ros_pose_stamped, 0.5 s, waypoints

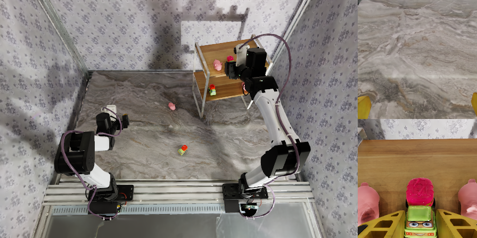R 459 -236 352, 87 19 -46, 21 -98 -1, 29. L 378 329 70, 87 5 -48, 5 -100 -1, 93. Camera -167 0 959, 51 -1 -86, -1 -100 0
right_pose: {position: {x: 0.4594, y: -0.2359, z: 0.3525}, orientation: {x: -0.849, y: -0.089, z: -0.518, w: 0.058}}
right_gripper: {position: 0.0288}
left_pose: {position: {x: 0.3783, y: 0.3285, z: 0.0698}, orientation: {x: -0.861, y: -0.019, z: -0.508, w: 0.018}}
left_gripper: {position: 0.0930}

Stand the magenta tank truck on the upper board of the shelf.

right_pose: {position: {x: 0.4573, y: -0.2336, z: 0.3505}, orientation: {x: -0.849, y: -0.096, z: -0.516, w: 0.060}}
right_gripper: {position: 0.0186}
left_pose: {position: {x: 0.3784, y: 0.3285, z: 0.0700}, orientation: {x: -0.861, y: -0.019, z: -0.508, w: 0.018}}
